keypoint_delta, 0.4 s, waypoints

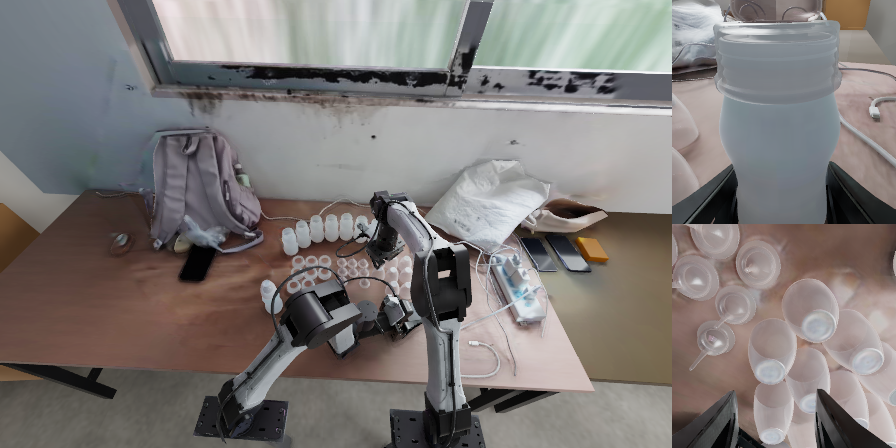R 143 715 495, 0 100 -1, 81 1 58, 48. L 228 764 348, 95 9 29, 29 0 -96, 50. Camera 799, 0 74 68, 100 0 0

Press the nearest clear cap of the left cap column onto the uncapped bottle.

R495509503508500500499500496 L500500500488501540512500461
